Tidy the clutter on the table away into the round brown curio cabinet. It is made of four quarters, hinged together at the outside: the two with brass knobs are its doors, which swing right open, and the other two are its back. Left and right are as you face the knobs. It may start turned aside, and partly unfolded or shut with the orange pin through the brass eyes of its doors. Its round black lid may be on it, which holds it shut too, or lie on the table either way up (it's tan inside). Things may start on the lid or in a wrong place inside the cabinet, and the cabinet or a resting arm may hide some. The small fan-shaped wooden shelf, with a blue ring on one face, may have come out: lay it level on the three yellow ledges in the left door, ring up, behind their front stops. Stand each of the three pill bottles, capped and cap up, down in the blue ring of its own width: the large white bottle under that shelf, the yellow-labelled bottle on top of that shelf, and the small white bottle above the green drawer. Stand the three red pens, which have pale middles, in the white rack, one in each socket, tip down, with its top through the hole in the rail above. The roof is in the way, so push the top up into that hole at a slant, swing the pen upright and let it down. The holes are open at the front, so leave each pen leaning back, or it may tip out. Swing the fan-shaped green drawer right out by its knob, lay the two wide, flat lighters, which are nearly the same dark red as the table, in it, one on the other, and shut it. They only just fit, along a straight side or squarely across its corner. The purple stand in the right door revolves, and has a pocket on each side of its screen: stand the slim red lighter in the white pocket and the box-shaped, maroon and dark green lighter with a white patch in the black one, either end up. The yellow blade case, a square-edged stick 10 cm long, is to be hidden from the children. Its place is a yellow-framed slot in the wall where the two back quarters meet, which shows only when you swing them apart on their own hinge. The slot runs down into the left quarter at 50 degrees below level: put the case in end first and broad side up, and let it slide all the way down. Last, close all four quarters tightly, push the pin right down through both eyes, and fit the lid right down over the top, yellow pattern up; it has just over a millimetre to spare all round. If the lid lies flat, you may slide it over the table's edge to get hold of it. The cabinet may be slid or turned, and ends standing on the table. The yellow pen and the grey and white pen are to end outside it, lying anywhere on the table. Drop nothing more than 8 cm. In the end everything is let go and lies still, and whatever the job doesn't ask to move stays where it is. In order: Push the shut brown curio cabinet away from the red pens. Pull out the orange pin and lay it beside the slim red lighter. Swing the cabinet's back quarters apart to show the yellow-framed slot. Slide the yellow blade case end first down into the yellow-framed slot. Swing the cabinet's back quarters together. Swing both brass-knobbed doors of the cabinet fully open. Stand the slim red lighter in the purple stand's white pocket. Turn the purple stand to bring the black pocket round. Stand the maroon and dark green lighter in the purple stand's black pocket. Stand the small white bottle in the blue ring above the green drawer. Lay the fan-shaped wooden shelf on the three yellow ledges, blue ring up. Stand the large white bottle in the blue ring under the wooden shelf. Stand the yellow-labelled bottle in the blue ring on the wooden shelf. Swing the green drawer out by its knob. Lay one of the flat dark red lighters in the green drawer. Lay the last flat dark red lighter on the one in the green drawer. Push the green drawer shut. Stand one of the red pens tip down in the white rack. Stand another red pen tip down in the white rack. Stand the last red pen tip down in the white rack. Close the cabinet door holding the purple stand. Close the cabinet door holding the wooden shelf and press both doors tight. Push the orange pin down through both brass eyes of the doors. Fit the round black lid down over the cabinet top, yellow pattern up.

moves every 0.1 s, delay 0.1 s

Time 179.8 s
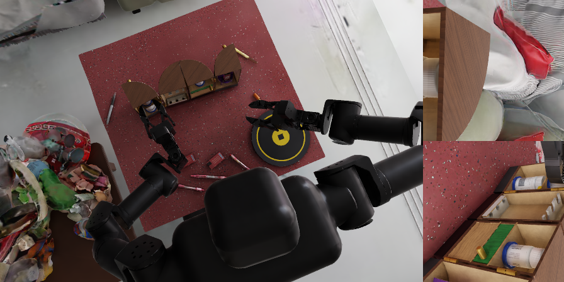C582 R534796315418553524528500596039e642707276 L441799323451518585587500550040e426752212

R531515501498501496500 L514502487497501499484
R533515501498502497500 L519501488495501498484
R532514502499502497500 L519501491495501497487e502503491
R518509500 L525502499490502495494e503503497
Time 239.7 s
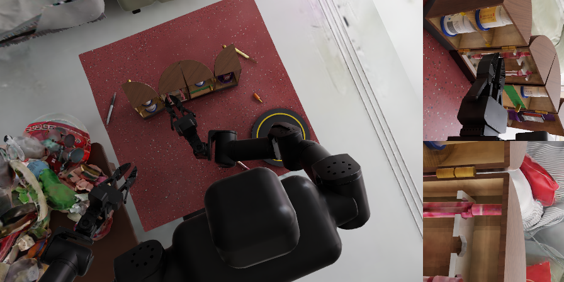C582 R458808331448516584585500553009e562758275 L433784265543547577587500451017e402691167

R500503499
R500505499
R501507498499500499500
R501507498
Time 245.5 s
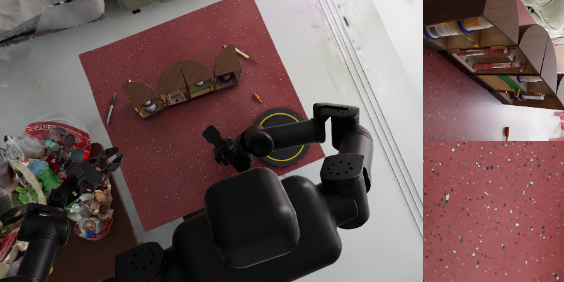C582 R510820285484596524570494571030e599746290 L423782278561547564572500431017e399700176

R528499484487497488500
R529499484487497487500
R517500491493498492500e497489513
R514500493494498494500e496487515
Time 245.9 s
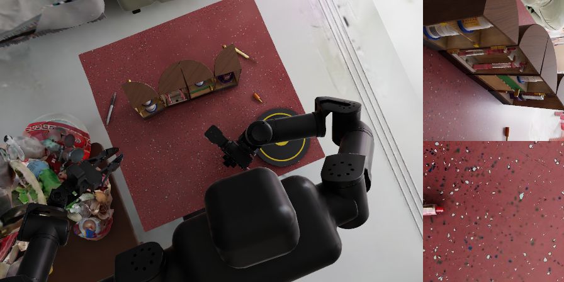C582 R520820278500600505566496575030e598743293 L423782278561547564572500431017e399700176

R519500488491498492500
R519500490492498491500
R511500495496499495500
R507500495496499497500e494486514
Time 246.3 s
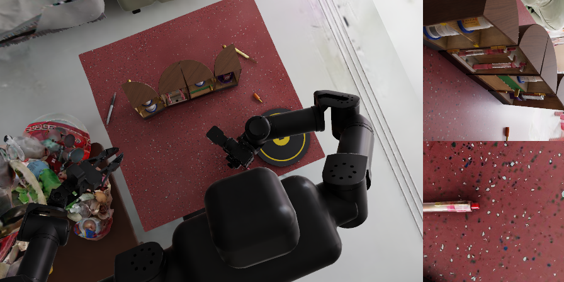C582 R527820273510599495564497576030e597739297 L423782278561547564572500431017e399700176

R510500494495498496500e493483517
R511500498497498495500
R509500496497499496500
R507500496497499497500e494489510
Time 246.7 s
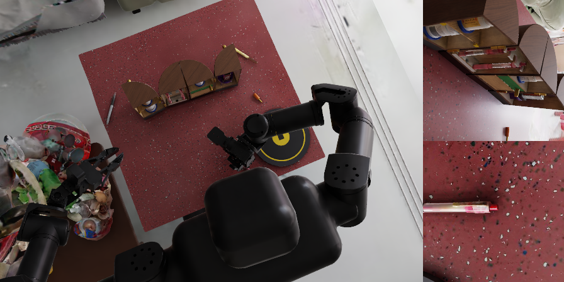C582 R530820271516598489563499578030e595736301 L423782278561547564572500431017e399700176

R507500497498499497500e493486513
R507499499498499497500
R506499496497499497500
R504500498
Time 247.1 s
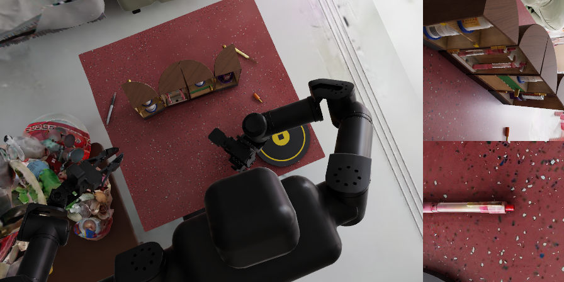C582 R533820269520597485562499578030e593732304 L423782278561547564572500431017e399700176

R502500500e497494505
Re497493505
R500498501
hold
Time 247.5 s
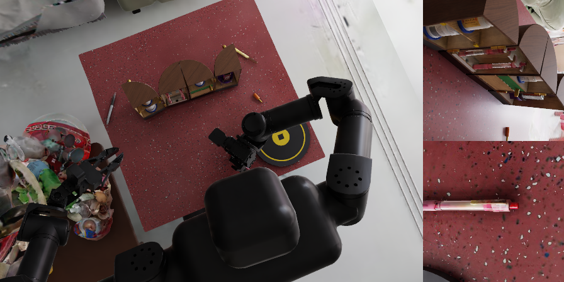C582 R533820269521597485562499578030e592731305 L423782278561547564572500431017e399700176

hold
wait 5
R496514502
R492529504
R496525503
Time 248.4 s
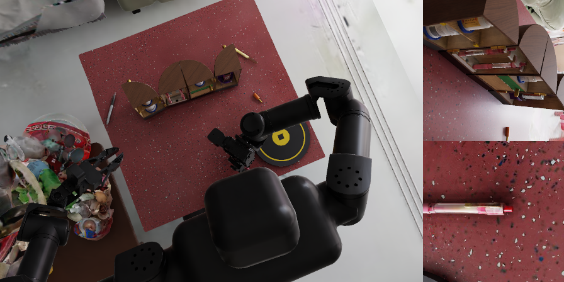C582 R532823269520597484562500579030e590732305 L423782278561547564572500431017e399700176

R501523500
R501527499e491505498
R503523497e492504499
R504514500
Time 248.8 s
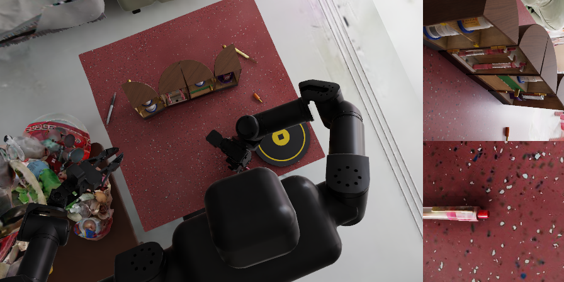C582 R531833269520597484562500578030e586735303 L423782278561547564572500431017e399700176

R502506502500500500471
R501503500500500500471
R501501500500500500479
R501501500500500500492
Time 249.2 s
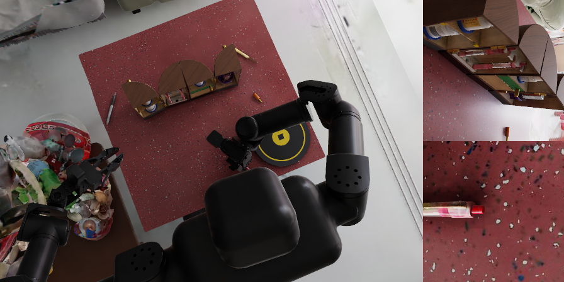C582 R531835269521597484562500578009e585735304 L423782278561547564572500431017e399700176

R501501500500500500492
R501501500500500500492
R498478502501501501492
R496454504503501502492
R482462515508503506492
R472482523512505510492
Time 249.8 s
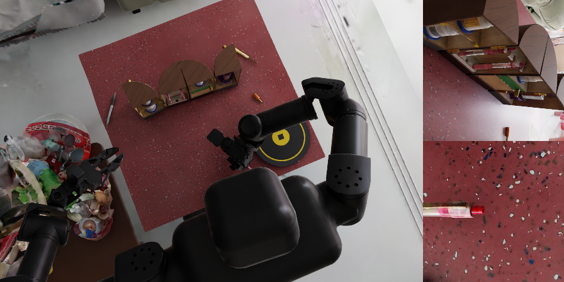C582 R530826271519597487563498577009e588732305 L423782278561547564572500431017e399700176

R480493517509504507492
R481495516509504507492e498495503
R476496522513505508492e496497503
R482496517510503506492
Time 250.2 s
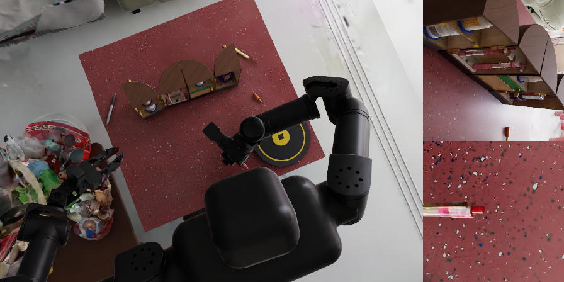C582 R521822279507600502569494572009e589731306 L423782278561547564572500431017e399700176

R481497514509504506492
R476497521512505509492
R481497514509504507492
R481497514509504506492
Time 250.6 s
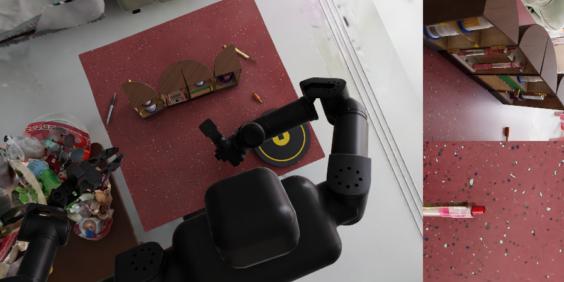C582 R512821287497598517574491567009e588732305 L423782278561547564572500431017e399700176

R475496520512505508492e490503500
R481497515509504507492e491501501
R483498516509503506492
R477497522512505508492
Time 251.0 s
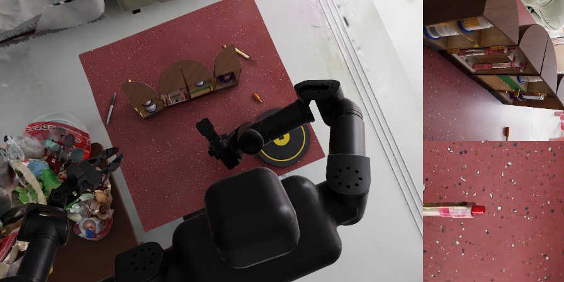C582 R504820294488594532579490561009e585733305 L423782278561547564572500431017e399700176

R482498516509504506492
R484500514509504506492
R477497522512505508492
R483499514508504505492
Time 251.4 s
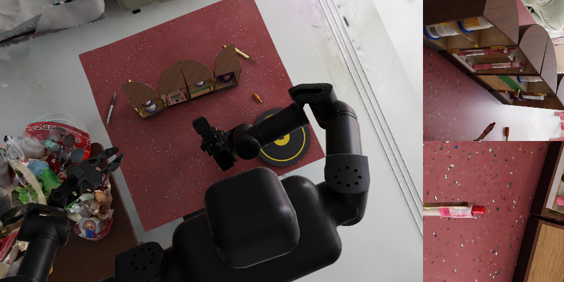C582 R495818302480586547584490554009e581736303 L423782278561547564572500431017e399700176

R483499516509505505492
R478498522513506508492
R483500515509504506492
R485501515509504506492
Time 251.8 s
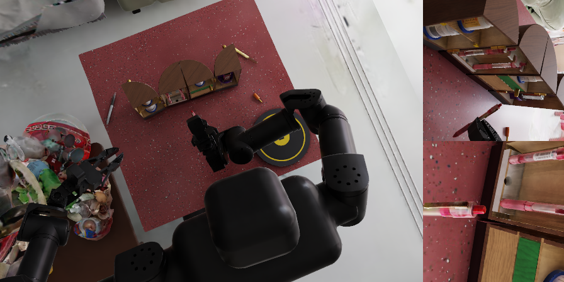C582 R486817309475576560588491547009e576740300 L423782278561547564572500431017e399700176

R477497522512505508492
R483500514509504506492
R484500515509504505492e489515484
R483500517510505506492e488517481
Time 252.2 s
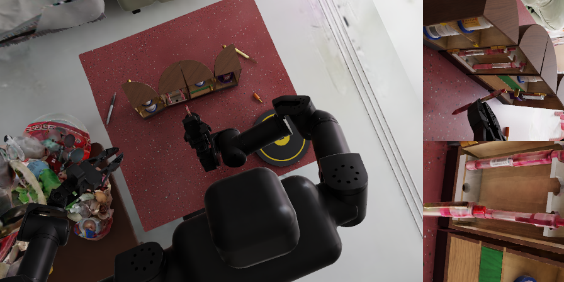C582 R478815316472563572591494541009e570744296 L423782278561547564572500431017e399700176

R483500516508505506492
R491500510504503503492
R493499509504502503492
R491498509505502504492e494509487
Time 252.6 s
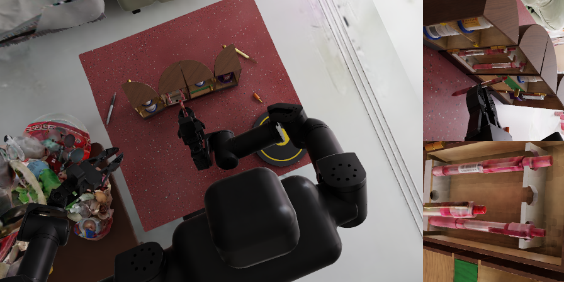C582 R473815322472554579593496536009e565749290 L423782278561547564572500431017e399700176

R491500508505503503492e493510485
R494501507503503502492
R494500506503502502492
R495499506503502502492
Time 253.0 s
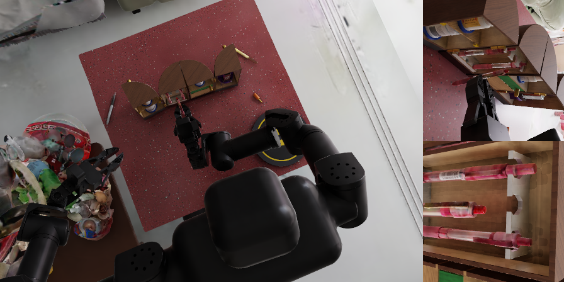C582 R469814324472548583594498533009e562751286 L423782278561547564572500431017e399700176

R495500505502501502492
R495500506502501502492e497507489
R496499505502502502492e498507488
R499502501
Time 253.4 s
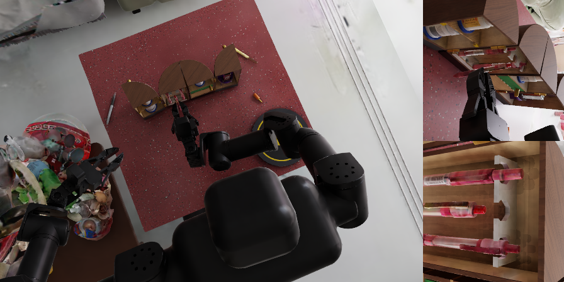C582 R467814327471543585595499532009e560753284 L423782278561547564572500431017e399700176

hold
hold
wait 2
R499499504501500500509
R498498508502500501500
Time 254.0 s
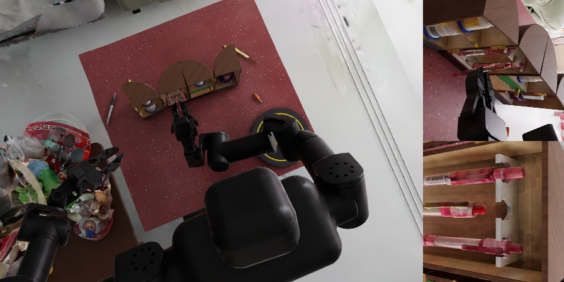C582 R467814327472543586595500531009e560754282 L423782278561547564572500431017e399700176

R498498510503500501500
R497498510503500501500
R498498507
R499498504
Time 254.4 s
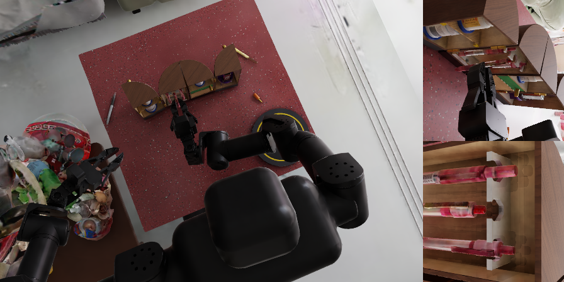C582 R466814330471540587595500531010e559754282 L423782278561547564572500431017e399700176

R499493503
R500489503e506501501
R500486504e508501502
R501489503
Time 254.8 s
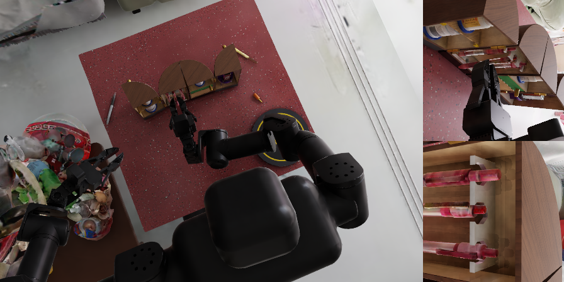C582 R465811331471539587595500532010e560753282 L423782278561547564572500431017e399700176

R500487502
R500486503
R499491502
R500496502
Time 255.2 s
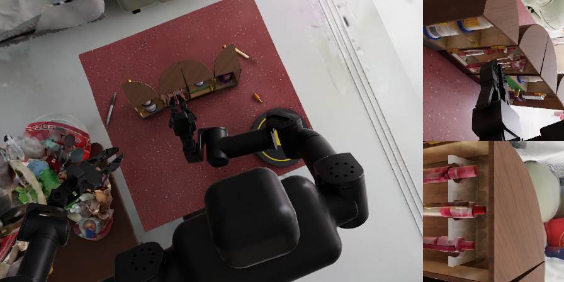C582 R465806331471540587595500531010e561753284 L423782278561547564572500431017e399700176

R500499502502500500500
R500499502504500501500
R500500502504500501500e500506490
R500503500503500501500e500507489
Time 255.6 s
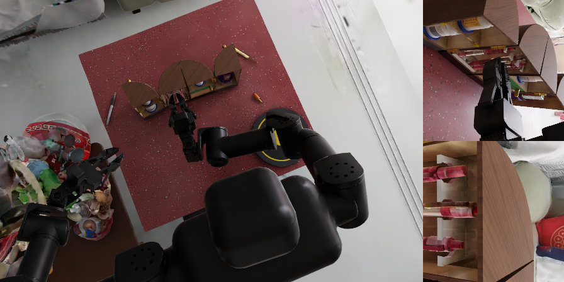C582 R465805332470536589595500532010e561753283 L423782278561547564572500431017e399700176

R501503501503501501500
R501501502504500501500
R500501501504500501500
R500502501504500501500
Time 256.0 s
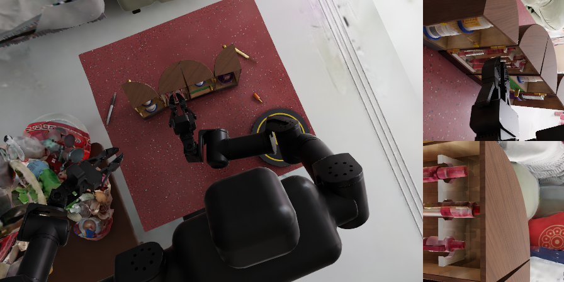C582 R465805333470530590595501531010e561755280 L423782278561547564572500431017e399700176

hold
R501502500
R500502499
R500504498
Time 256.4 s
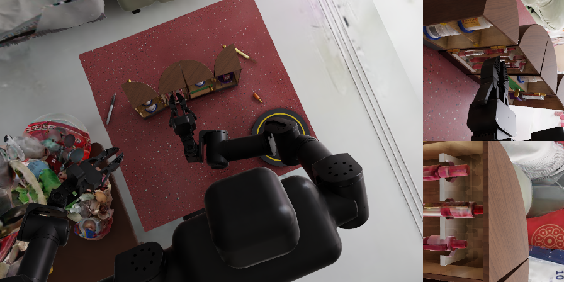C582 R465806333470528591595501531010e560755279 L423782278561547564572500431017e399700176

R500506498
R500506499499500499500
R501505499
R501505499e502504493
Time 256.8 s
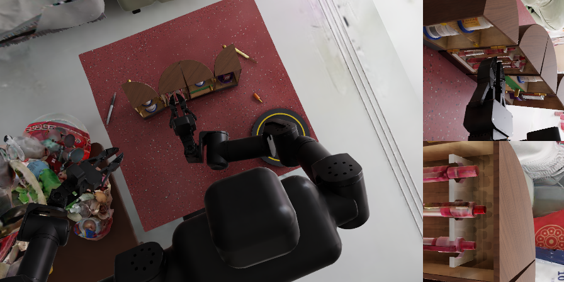C582 R465807333470528591595500531010e559756278 L423782278561547564572500431017e399700176

R500506500e501504492
R501507500
R500505501497500499500
R500504502496500499500
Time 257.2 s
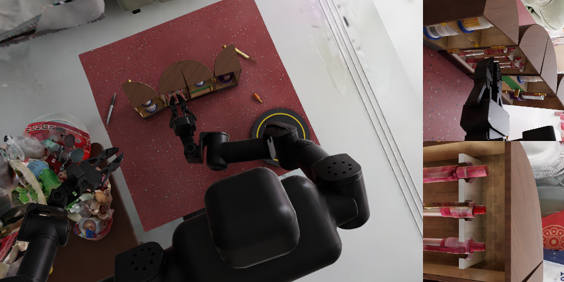C582 R465809333470529591595500531010e559757276 L423782278561547564572500431017e399700176

R500502502
hold
hold
hold
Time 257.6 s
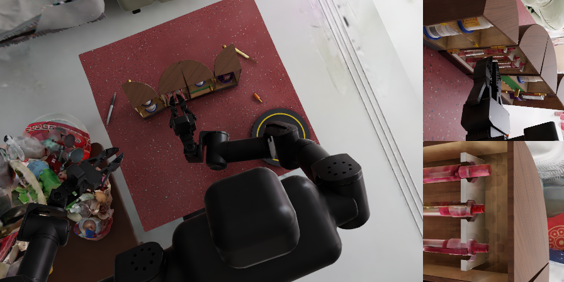C582 R465810333470532590595500532010e559757276 L423782278561547564572500431017e399700176

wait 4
R500500500500500500514
R500500500500500500507
R500499500500500500505
hold
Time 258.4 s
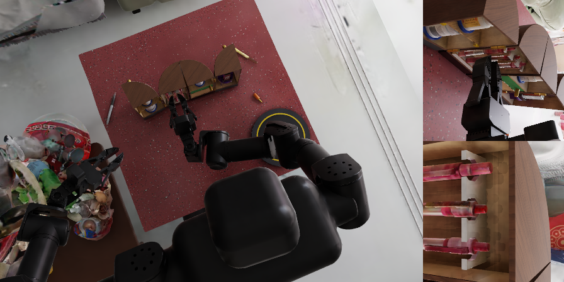C582 R465810333470532590595500532017e559756277 L423782278561547564572500431017e399700176

hold
hold
R500502499
R501506497
R501509494
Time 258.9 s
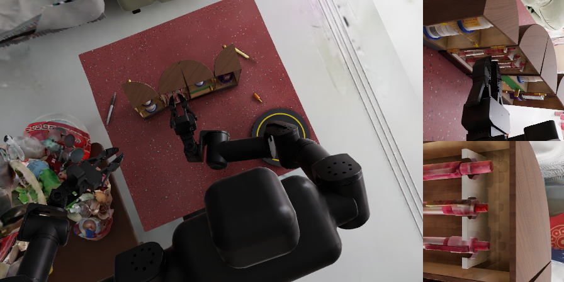C582 R465811333470532590595500531017e559757276 L423782278561547564572500431017e399700176

R501510492
R502507486
R504503482
R504501481
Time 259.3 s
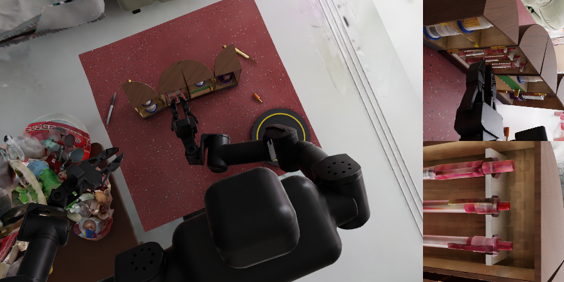C582 R466814330471532590595500531017e559758274 L423782278561547564572500431017e399700176

R503501489
R501501491
R502501491
R502501489
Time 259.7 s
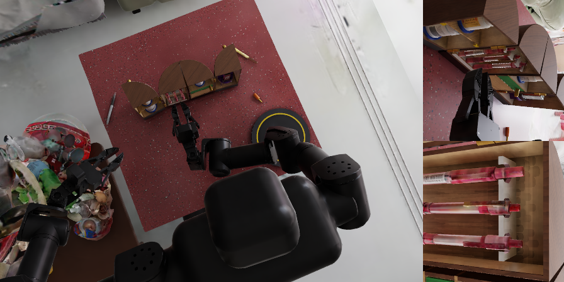C582 R467814326470532590595500531017e561758273 L423782278561547564572500431017e399700176

R503501490e505505491
R502501491e505505491
R503502492
R502500494
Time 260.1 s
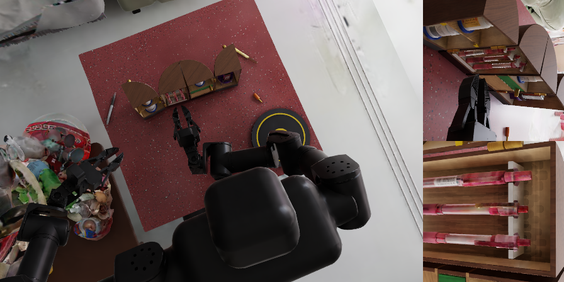C582 R468814322470532590595500531017e562760271 L423782278561547564572500431017e399700176

R501500496
R500501497
R500501498
R500501498
R500500498
R500500498
R500500498
hold
R500500498
hold
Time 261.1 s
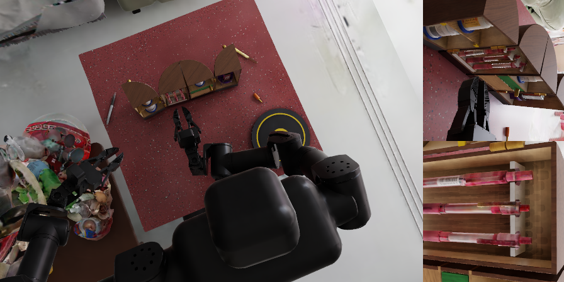C582 R469814322470532590595500531017e563760271 L423782278561547564572500431017e399700176

hold
hold
R508479500497499498483
R517457501494497497483
R517441505494496499489
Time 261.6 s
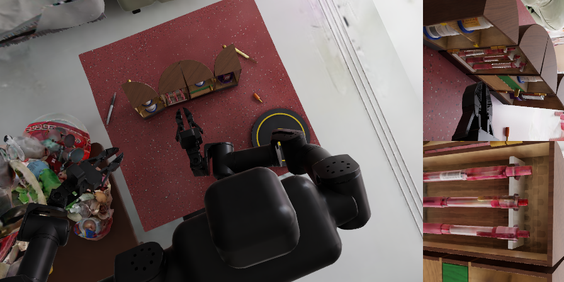C582 R472810321471536588595498532006e568759274 L423782278561547564572500431017e399700176

R516439504493496499500e540488521
R517441508492495498500e537487516
R521443512491496498500
R522447522491495497500
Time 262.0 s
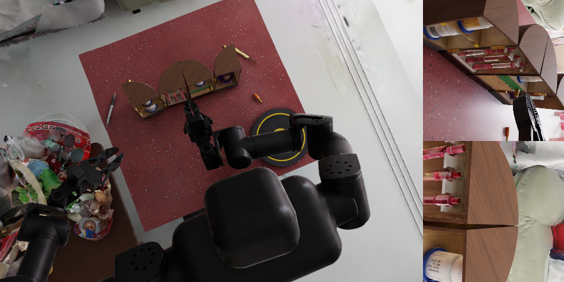C582 R480789323468548581592497538000e584753285 L423782278561547564572500431017e399700176

R521449530490494496500
R520460535492496496500e520474523
R516468535494496497500e515478517
R515478531492496497500
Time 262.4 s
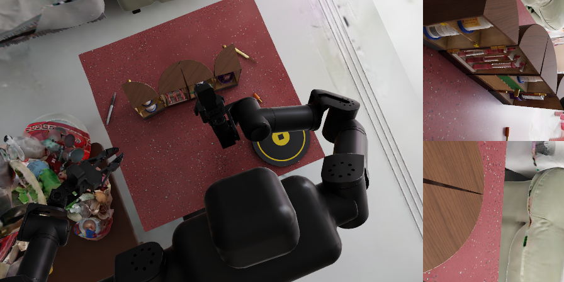C582 R489774333466562570589497546000e593742296 L423782278561547564572500431017e399700176

R510482524496499499500
R508490527496499498500
R509499529492496496500
R514494542493497496500
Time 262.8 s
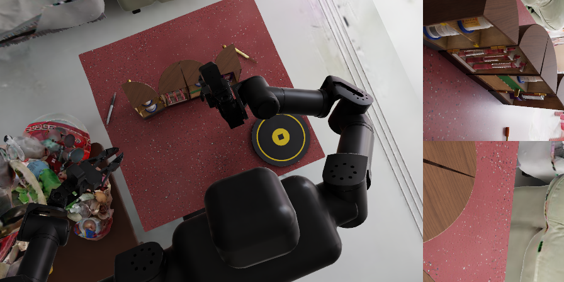C582 R493771342465571562586498551000e597735301 L423782278561547564572500431017e399700176

R508494527497499498500
R505501526497500499500
R503511528495497498500
R507512537494498497500
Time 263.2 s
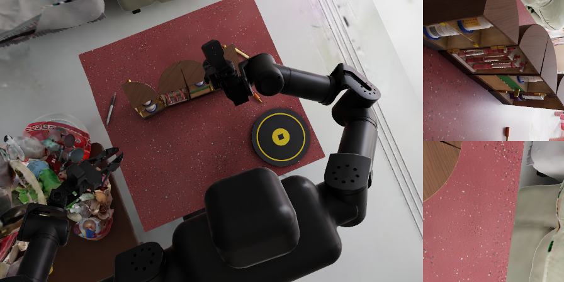C582 R496771353466576555584498554000e597728305 L423782278561547564572500431017e399700176

R504507524496499498500
R502509522497499498500
R501515525495497498500
R504517534495498497500
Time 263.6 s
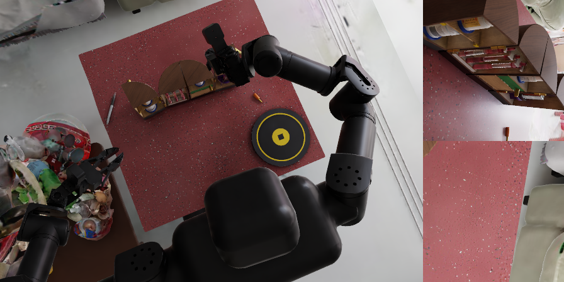C582 R498776363467581549582499557000e594725308 L423782278561547564572500431017e399700176

R503509523497500498500
R501515511
R499526505
R510524498
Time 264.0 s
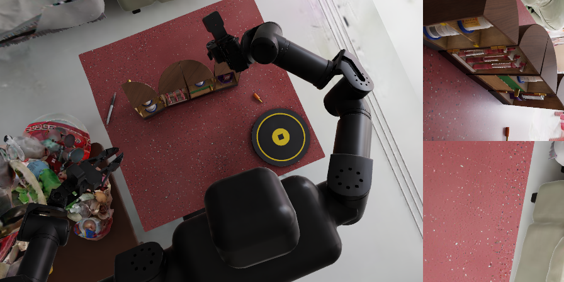C582 R499782372468583546582499558000e591723310 L423782278561547564572500431017e399700176

R519514491498501500500
R528504490499502500500
R532500488499503500500
R520500492e516505491
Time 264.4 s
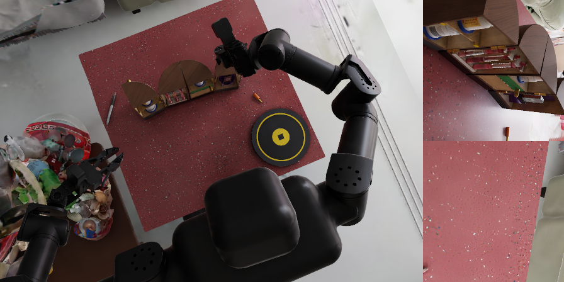C582 R507788369470584546583499556000e597725307 L423782278561547564572500431017e399700176

R519500490499502500500e516505491
R523499484498503500500
R520500489
R515500485503500502500
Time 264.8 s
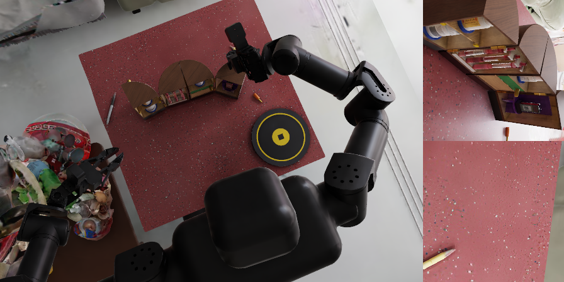C582 R517788365472585545585499553000e606725303 L423782278561547564572500431017e399700176

R519498478506500504500
R515501481503500502500
R509501476503499503500
R509498472506498504500
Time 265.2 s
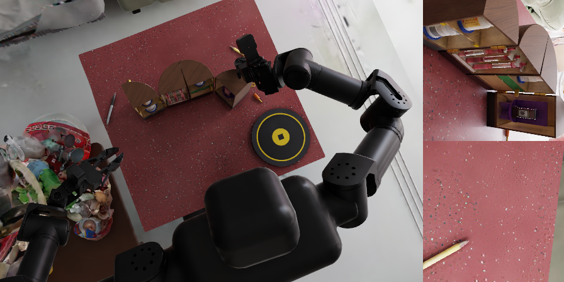C582 R523787358470581551585499552000e617724297 L423782278561547564572500431017e399700176

R509502477503498502500
R501502473502497502500
R499499469504496504500
R500501474502497502500
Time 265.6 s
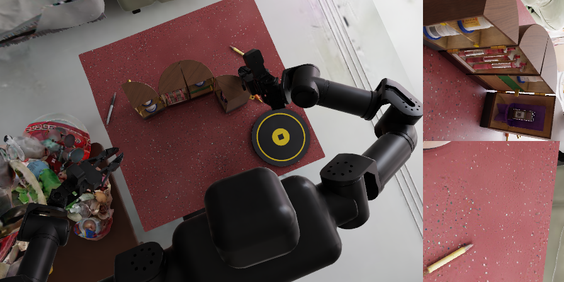C582 R526787349465576555584499554000e624723291 L423782278561547564572500431017e399700176

R495503473502496502500e508504488
R489500470505494504500
R492501475502496503500
R491501480506496506500
